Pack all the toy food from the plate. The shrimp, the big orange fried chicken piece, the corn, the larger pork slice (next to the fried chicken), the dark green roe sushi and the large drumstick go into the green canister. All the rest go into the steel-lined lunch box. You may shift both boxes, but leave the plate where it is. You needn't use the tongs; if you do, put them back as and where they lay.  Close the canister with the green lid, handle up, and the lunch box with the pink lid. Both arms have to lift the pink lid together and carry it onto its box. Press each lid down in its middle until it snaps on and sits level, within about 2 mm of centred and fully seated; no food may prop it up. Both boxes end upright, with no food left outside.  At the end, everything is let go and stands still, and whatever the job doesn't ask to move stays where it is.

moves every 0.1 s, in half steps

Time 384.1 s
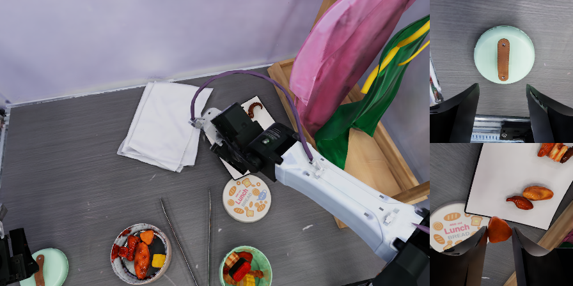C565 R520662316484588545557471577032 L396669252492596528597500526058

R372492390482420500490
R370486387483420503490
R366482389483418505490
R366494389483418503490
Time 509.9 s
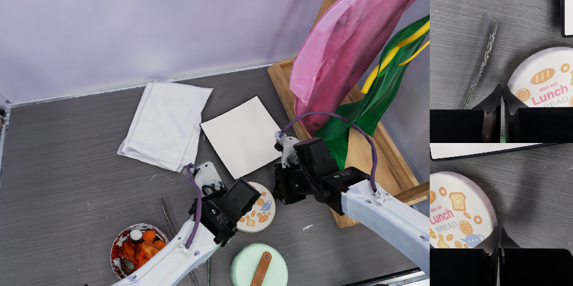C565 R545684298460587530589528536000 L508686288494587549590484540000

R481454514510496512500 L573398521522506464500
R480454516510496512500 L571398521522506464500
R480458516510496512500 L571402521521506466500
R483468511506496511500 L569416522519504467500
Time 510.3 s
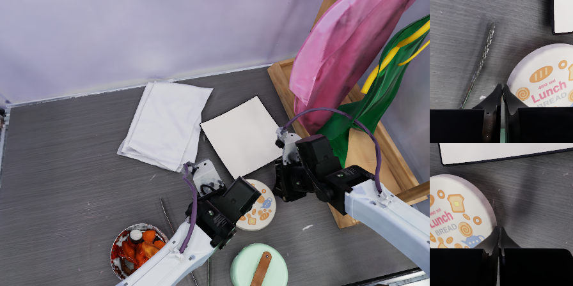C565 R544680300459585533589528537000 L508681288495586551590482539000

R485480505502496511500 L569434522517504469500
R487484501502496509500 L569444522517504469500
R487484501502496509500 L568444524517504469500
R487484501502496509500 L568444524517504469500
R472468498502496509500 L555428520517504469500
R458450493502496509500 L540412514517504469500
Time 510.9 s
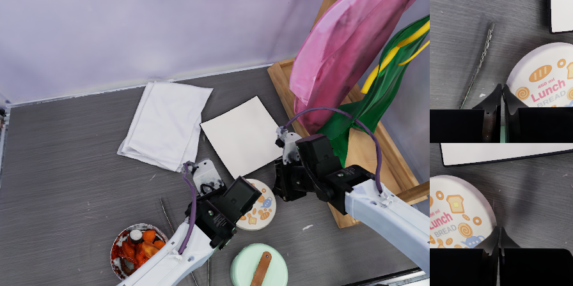C565 R544679300459585533589528537000 L508679288495586551590482539000

R445434489502496509500 L527398510516504471500
R436424485502496511500 L517392508516506471500
R433428480500498510500 L509400508516506471500
R432436474498500512500 L505412507516506471500
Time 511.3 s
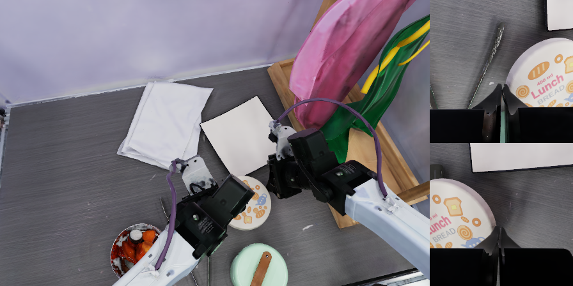C565 R537670300459584535588527539000 L503668285496585552590481539000

R425444466496500509500 L500428502514506472500
R420448463496500509500 L494436499512506472500
R410452461498500510500 L483448494512506472500
R400458461500502512500 L475458493512506472500
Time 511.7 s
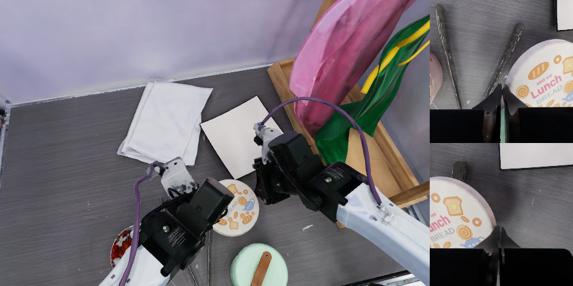C565 R528665294459585533588527540000 L493662281496585552590480539000

R392466461499502514500 L469468490512508474500
R390472467501504515500 L467476491513508474500
R387478475503506515500 L469482492513508474500
R384482478503508513500 L469484492515510475500
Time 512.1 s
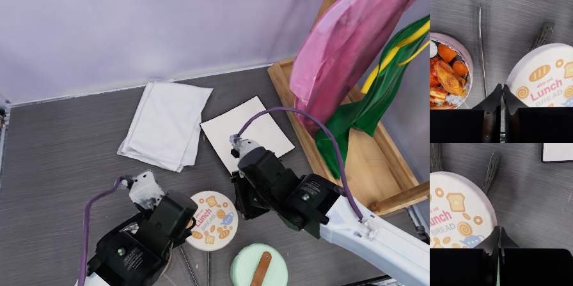C565 R515663285458585531587528541000 L480661274496586551589480541000

R383482482505508513500 L469484494515510477500
R382480486507508514500 L466482495515510477500
R380478487509508516500 L466482495515512477500
R378478487509510516500 L465486493515514477500
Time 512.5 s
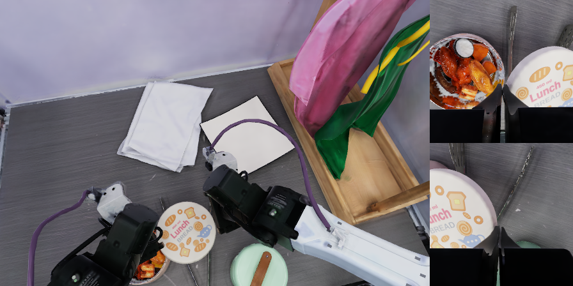C565 R502663278459586529587528541000 L466661269496585553588479542000

R376476489510510519500 L464490488513514478500
R373474490510510519500 L463494482510516480500
R375472495512510521500 L464498478508518481500
R374470496514510521500 L464504474504520482500
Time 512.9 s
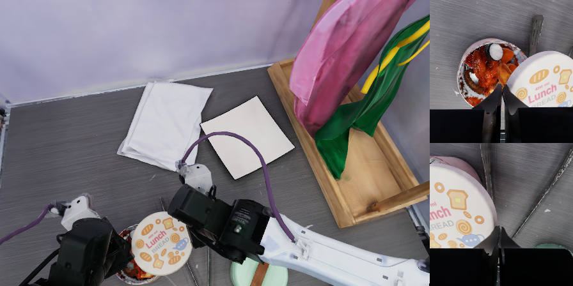C565 R490664271460587528587528541000 L453659264496583556587476542000

R400472508514510521500 L491506484504520482500
R425470519514510521500 L516506493501522484500
R444472531514510521500 L537510497497522483500
R447468538516510522500 L543512501498520481500
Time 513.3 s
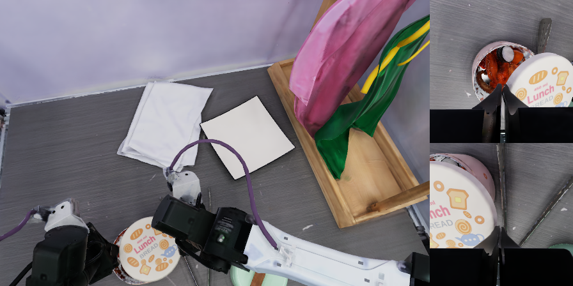C565 R485664268460588527588528539000 L449658263496582558588476540000

R447468538518508522500 L541512500498516481500
R445468540518508522500 L539512500498516481500
R445468540518506522500 L539514500495516483500
R445466540518506522500 L537514497495516483500
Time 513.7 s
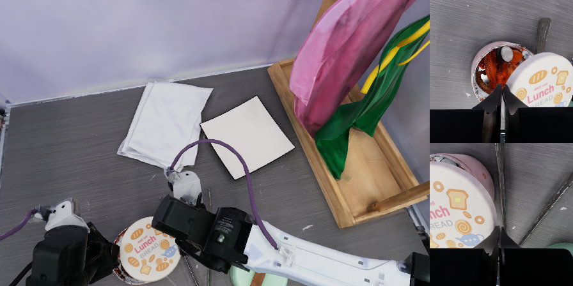C565 R486664268461588527588527539000 L449658263497581558589475539000

R434472542518506522500 L529518496495514483500
R422476543518506522500 L520524494495514483500
R411484545518506524500 L512532490495514483500
R407490544518506524500 L509540488496516481500
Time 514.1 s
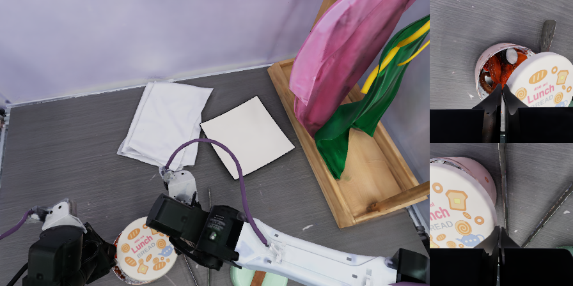C565 R483666269462589526588526538000 L446660263496582557588475540000

R411496543519506524500 L513548486498518481500
R411500545519506526500 L515552489497516483500
R417502544521506529500 L520554492499516484500
R421502545521508529500 L524552495499516485500
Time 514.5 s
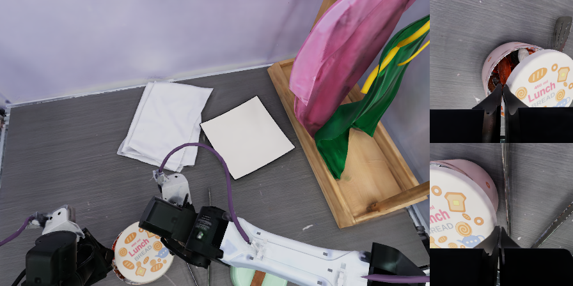C565 R480671269463590525589525539000 L444667261497582557588475540000

R427498546523508529500 L527546497499516484500
R432502543521508529500 L533542501499516484500
R435504540521506529500 L535536501500516482500
R437504536519506528500 L536536501500514482500
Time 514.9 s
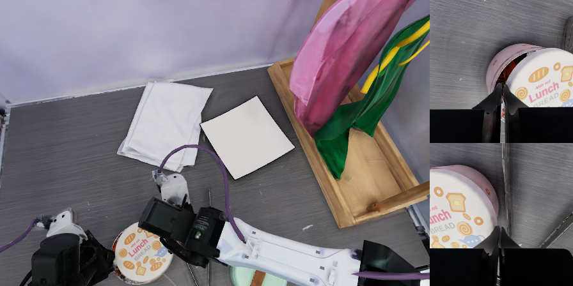C565 R479673270463589527589525539000 L443671261497582557589476540000

R437498536519506528500 L537528499500514482500
R437492536517506528500 L537524497498514481500
R438488534517506528500 L538522494496514481500
R438488534517506528500 L538520494496514481500
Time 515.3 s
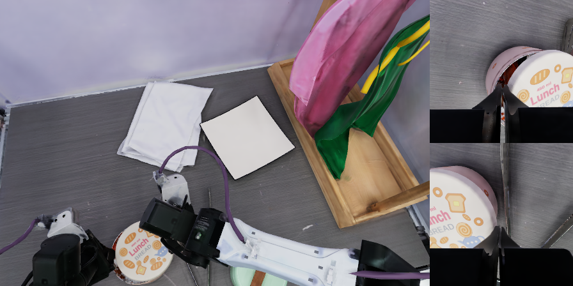C565 R479675270463589528589525538000 L443672262497581558589475539000

R438488534517506526500 L538520492496514481500
R438488534517506526500 L538520492496514481500
R438488534517506528500 L538520492494514480500
R438488534517506528500 L538520492494514480500
R463490541518506522500 L515508485491512484500
R488492551519508516500 L495496476490510488500
R516494552520510510500 L475484470487508493500
R544494554522512502500 L458472467485508501500
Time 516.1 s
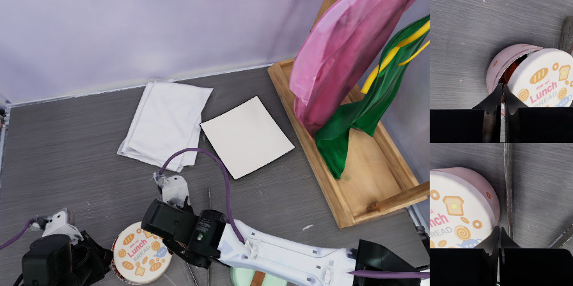C565 R478676270460587527588528539000 L442671261501582558588472539000

R547490550524492501500 L455460460487506503500
R539490549530472502500 L454460448485506505500
R525496548534448503500 L462460435483506505500
R519504545538430504500 L466460430481508504500
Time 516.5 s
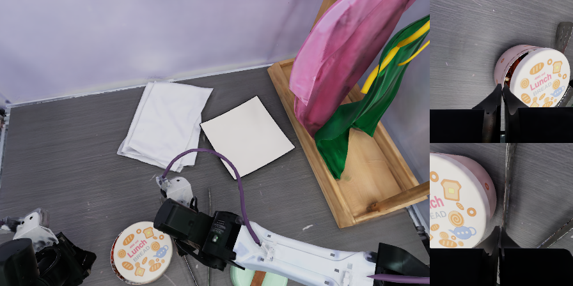C565 R481675269452584523579530554000 L435660259500580560588471538000

R514506540542418505500 L478480440481506504500
R513506537543412507500 L488502451481506502500
R511502535543408509500 L496522460479506502500
R509500535543408511500 L494524468482504500500
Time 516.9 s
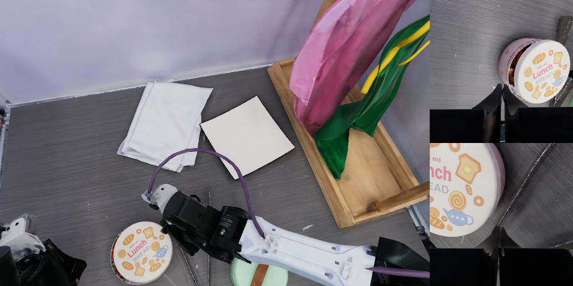C565 R481677268441580508547526584000 L433656255501581558589473537000

R512502533543406511540 L495520474485504501500
R512508529543406511540 L495518476485504501500
R515516528541406508540 L494516480487502501500
R515520526539404508537 L495512487491500502500
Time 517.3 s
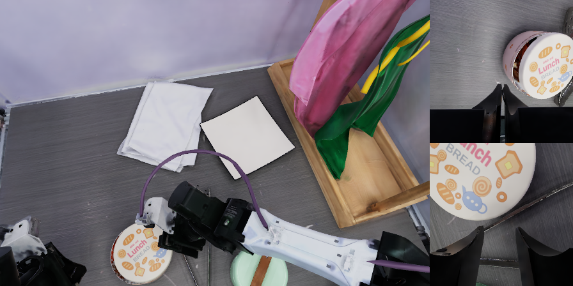C565 R481675267434574489502517599048 L433658252502584554589475537000

R515526528536412503534 L497506493
R517530528534420503521 L496502497
R521530527527446497500
R525528528519468496500
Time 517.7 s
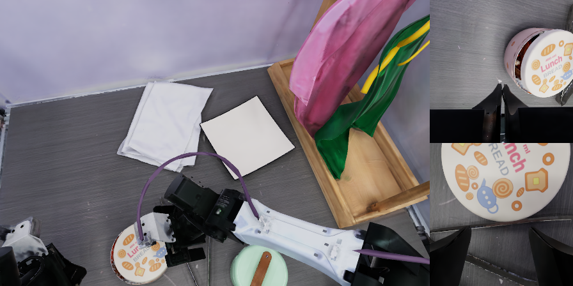C565 R480676266437573474467506594075 L433658252502585553590475537000

R524526532514486493500
R521524535512496492500
R519524539510502492500
R519524539510504492500
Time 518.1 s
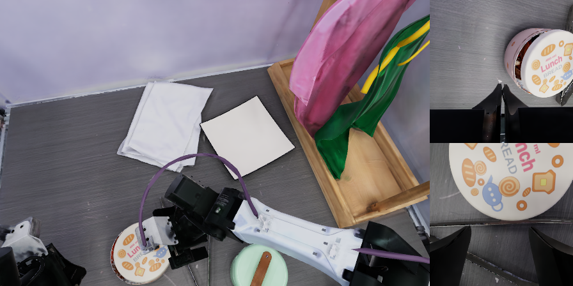C565 R481676266438573471460503592075 L433658252501585553590475537000

R517522534508504491500
R513516525507504493500
R507508516507502495500
R502504509505502497500
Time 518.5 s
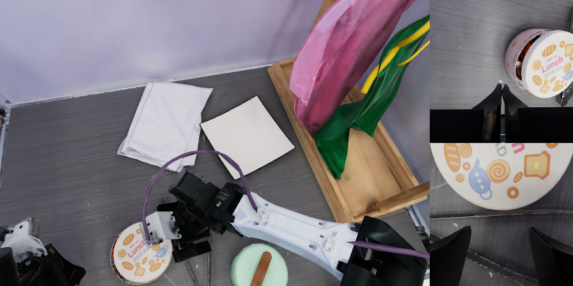C565 R483679270440576473461502592075 L433658252501585553590476537000

R501502504
hold
hold
hold
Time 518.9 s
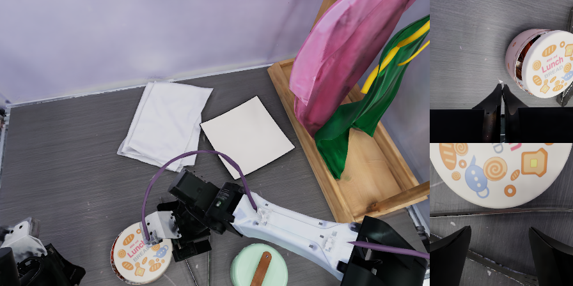C565 R483679271441576474461501592075 L433658252501585553590476538000

hold
R481500492
R464500484
R455500482
R456498477
R459498473
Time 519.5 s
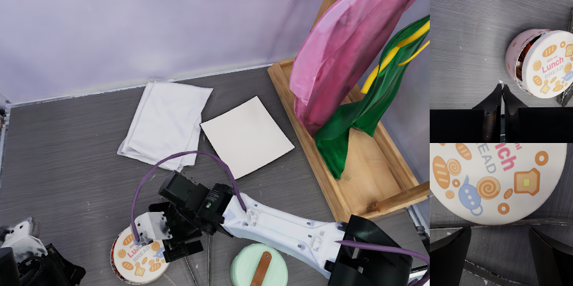C565 R478679270441576475461501592075 L433658252501585553590476537000

R462496476
R462498478
R462498478
R462498476
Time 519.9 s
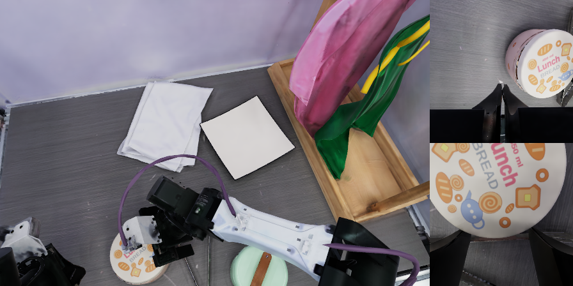C565 R472679268441577475461501592075 L433658252501585553590476537000

R462498476
R471498480
R477496485
R484494489
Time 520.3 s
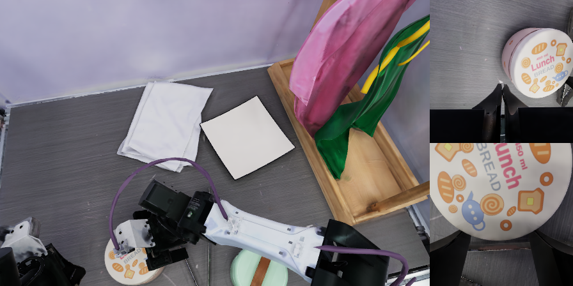C565 R470680266442577474462502592075 L433658252501585553590476537000

R486494491
R506490499
R529488508
R550478516
R569468522
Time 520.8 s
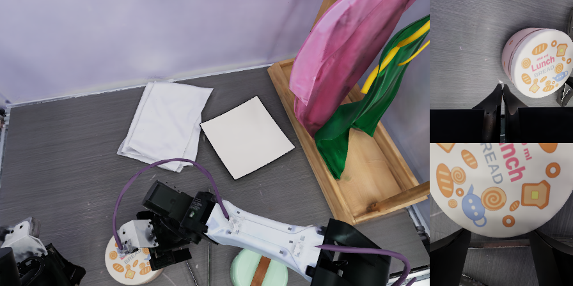C565 R473681267443578474463503593075 L433658252501585553589476538000

R581430531502498509513 L520504510491518504500
R588404530502496511513 L541508519481536510500
R590398521498494508510 L563512529470556518500
R588408510497492505500 L576508538466572526500
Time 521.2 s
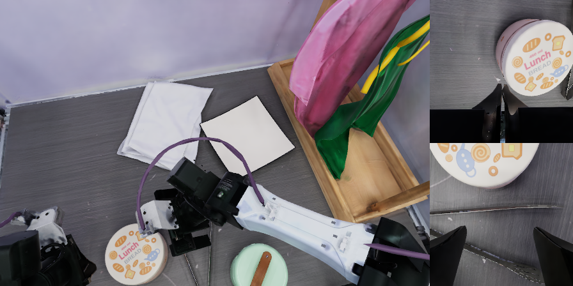C565 R484669275440577479465498594087 L439661255506590543595482524000

R565444493494492501500 L576504538465576530500
R540468484494492501500 L571502531465578532500
R521482478494492501500 L564500526467572530500
R512482480495492503500 L556502518466568528500
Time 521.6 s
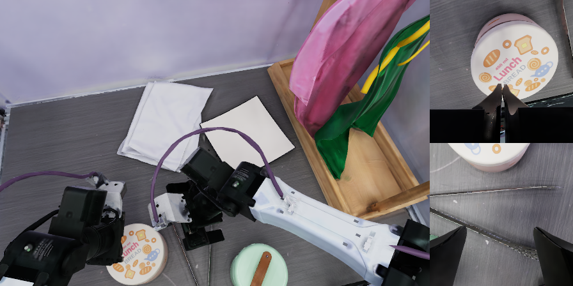C565 R490666277441578478465500594087 L451663262508596527600494493000

R508480483495494505500 L530498502475548521500
R505478485496494507500 L510492492485530513500
R504478489496496507500 L495488483492516509500
R502482490499496506500 L495486485494510507500
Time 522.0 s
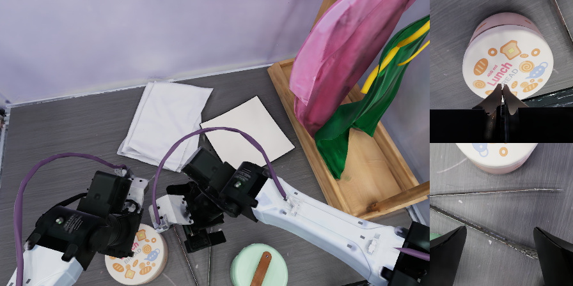C565 R490664275440576475462501593087 L455665264505599516597499476000

R504492493 L498486489497508505500
R503504495 L498486489497508504500
R504510499 L502486492497508504500
R504510499 L503490495
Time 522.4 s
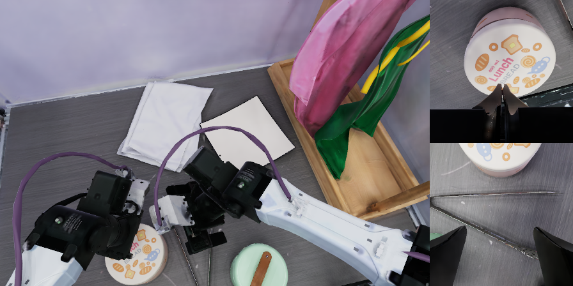C565 R490663274439575474461500592087 L455664263503599515596501474000

R504510499 L503494496
R504510499
R502508500
R502506502
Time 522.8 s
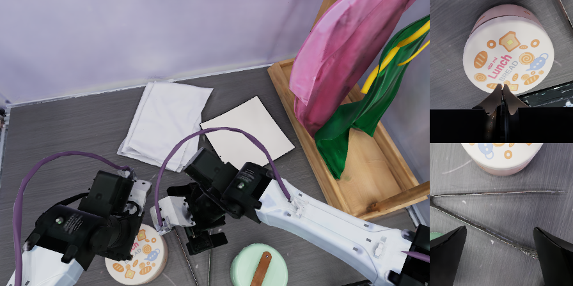C565 R491663274440576474461501592087 L455663262503599514596501472000

R500504502
R500504502
hold
R500504502
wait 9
R514498519 L505504503502502498500
R531494537 L509508504502506498500
R544490552 L515516505500506498500
R550486555 L518524502
R530482533 L515534497
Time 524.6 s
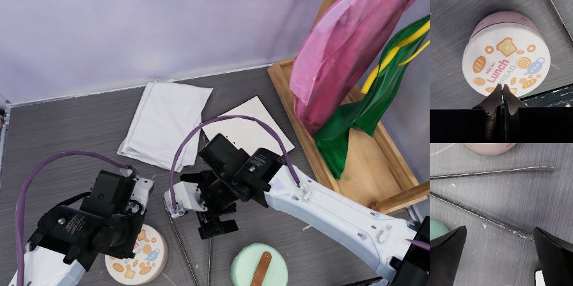C565 R498664282441577477465501594087 L456663264504598517596501471000

R510478512499494504500 L509544494
R495480497499492506500 L506548493
R489480492499494506500 L505548497
R489480494499494506500 L507542497
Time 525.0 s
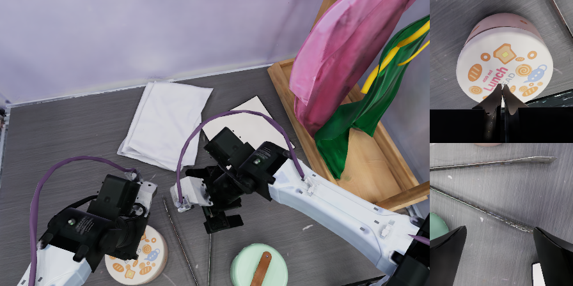C565 R500664284442578477464501593087 L457668263504599516595501470000

R489480496497496505500 L507538497
R489482496497496505500 L504536493494502501500
R491488496 L501540486491502502500
R497498495 L499544477485502503500
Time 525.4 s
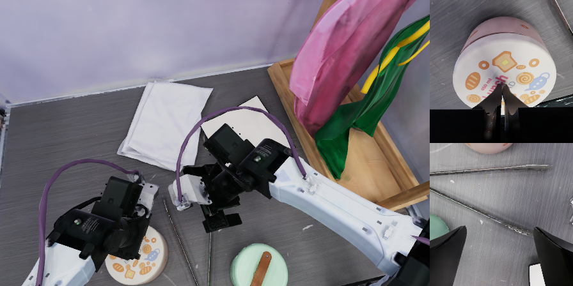C565 R499661284440576475463500593087 L457671264504599516595501470000

R501502496 L496548471483502505500
L494554462478502506500
L491562453472502508500
L492560451472502508500
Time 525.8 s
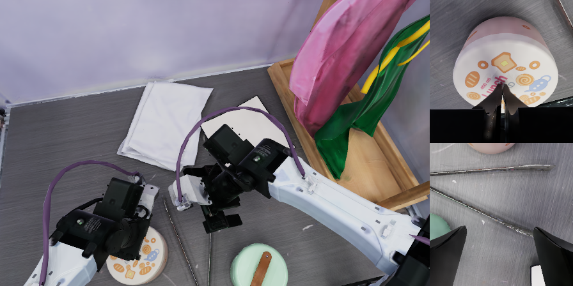C565 R499662283440576474462502593087 L456673263504599515595501470000

L489564445469502510500
L489564445470502508500
L489564445470502508500
L491564447470502508500
L491562447470502508500
L491562447470502508500
L489564447470502508500
L489564447470502508500
L489564445470502508500
L491564447470502508500
L491564447470500508500
L488570440465502509500
L484580429461502510500
L486578432461502510500
L487572436463502511500
L493550456474502507500
L499526477487502503500
L504512489494502501500
L506504499500502498500
L506476499
L507448497
L503418486498502498540
L499400473498502500540
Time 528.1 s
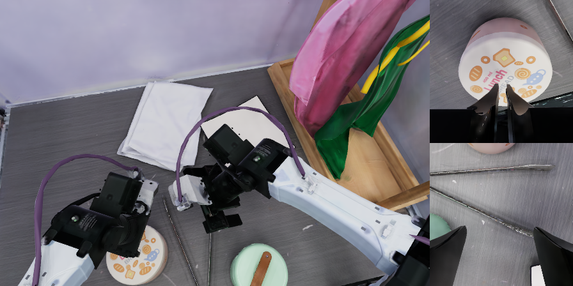C565 R499662283440576474462502593087 L457667265504598517595501470022

L491400453496502499540
L488408438494502501540
L489440447492500500540
L492468458491500502531
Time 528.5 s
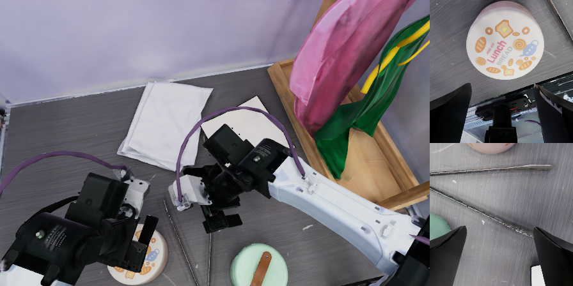C565 R499662283440576474462502593087 L456654260504598519595501470080

L497488473491500502510
L500496482492500500500
L500496488
L502496490
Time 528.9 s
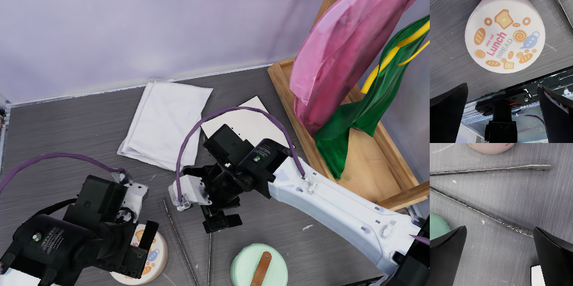C565 R499662283440576474462502593087 L455654258504599516595501470087

L504494493
L503496496
L504498499
hold
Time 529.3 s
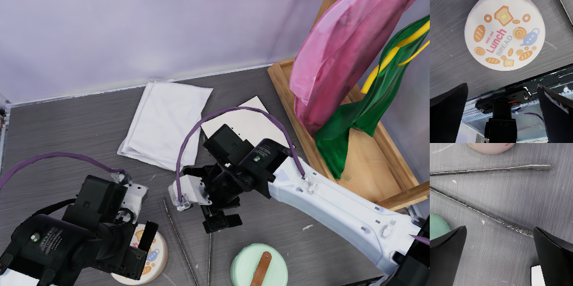C565 R499662283440576474462502593087 L455653257503599515595501470087

hold
hold
hold
hold
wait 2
